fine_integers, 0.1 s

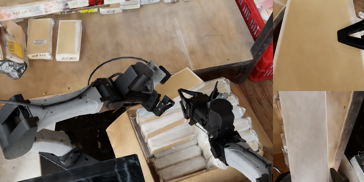R 330 68 362, 45 84 -31, -25 -22 -94, 31. L 297 128 372, 59 -46 -67, -41 -88 25, 98. Camera -119 -2 1261, 39 21 -90, 47 -88 0
33024,6753,36243,-18122,5654,-2591,3095,29712,12805,37160,25194,-4132,10006,9771

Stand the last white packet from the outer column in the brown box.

33072,6876,36937,-17898,5525,-2703,1000,29751,13558,40740,25266,-4175,9829,9820
